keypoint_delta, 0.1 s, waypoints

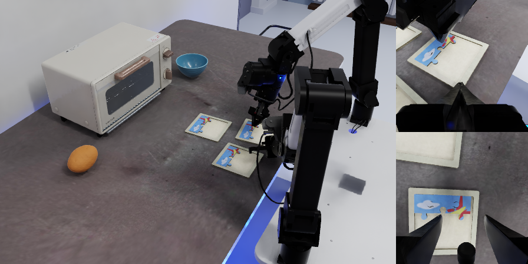R 183 721 1021, -20 97 16, 34 -8 94, 59. L 216 743 914, -12 58 81, 99 0 14, 0. Camera 758, 0 61 80, 100 0 0

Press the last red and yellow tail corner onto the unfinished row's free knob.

R508484500492503476510497524 L500487496505497504496497503
